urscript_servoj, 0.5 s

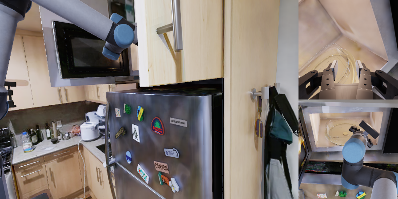R joints -198 -72 99 -181 -86 32, 753 -89 142, 87 -22 -44, -44 -75 -49, 36. Camera 102 -634 -3, 69 71 -13, 71 -70 -6
servoj([-3.4581, -1.2612, 1.7341, -3.1604, -1.5090, 0.5524])
rq_move(147)

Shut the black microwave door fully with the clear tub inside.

servoj([-3.3520, -1.4739, 1.8523, -2.9708, -1.5905, 0.5386])
